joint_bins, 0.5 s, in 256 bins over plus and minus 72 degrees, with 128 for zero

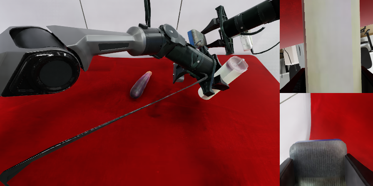R joints -13 119 -91 52 53 27, 508 -262 159, 45 57 -69, -75 -19 -64, 47. L joints -49 144 -120 -60 39 -87, 312 -258 137, -2 -84 -54, 97 -15 19, 48. Camera -19 -14 441, 68 0 -74, -1 -100 0

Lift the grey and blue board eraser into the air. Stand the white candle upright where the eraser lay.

128 128 128 128 128 128 8 122 148 115 102 121 135 12
